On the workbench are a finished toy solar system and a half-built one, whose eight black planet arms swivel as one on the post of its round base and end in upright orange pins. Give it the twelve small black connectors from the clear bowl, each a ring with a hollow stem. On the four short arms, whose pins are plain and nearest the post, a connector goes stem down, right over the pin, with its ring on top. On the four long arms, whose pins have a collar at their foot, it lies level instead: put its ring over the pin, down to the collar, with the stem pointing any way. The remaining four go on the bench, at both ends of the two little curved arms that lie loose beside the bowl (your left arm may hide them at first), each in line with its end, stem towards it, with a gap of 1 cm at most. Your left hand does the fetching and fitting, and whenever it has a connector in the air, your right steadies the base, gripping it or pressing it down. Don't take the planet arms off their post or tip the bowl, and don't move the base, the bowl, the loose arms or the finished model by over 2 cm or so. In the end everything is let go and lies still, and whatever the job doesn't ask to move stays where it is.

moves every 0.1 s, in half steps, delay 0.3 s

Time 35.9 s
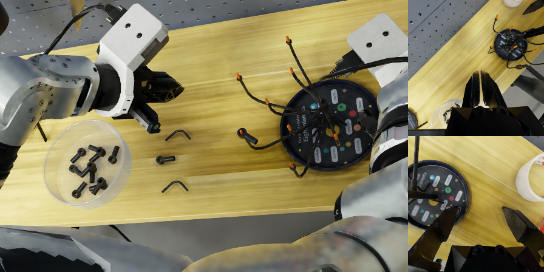C558 R504673338484587546590493544082e501606282 L445647340541583537565501424004e399608294

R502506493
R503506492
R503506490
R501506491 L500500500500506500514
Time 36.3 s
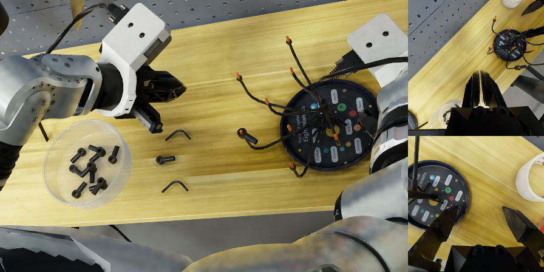C558 R504673338484587546590493544082e501606282 L445647340542583537565501424004e400608294

R502506493 L497502499500508500500
R502506493 L492508497496518501500
R502506493 L489514493494524502495
R503506492 L479520491493534505504
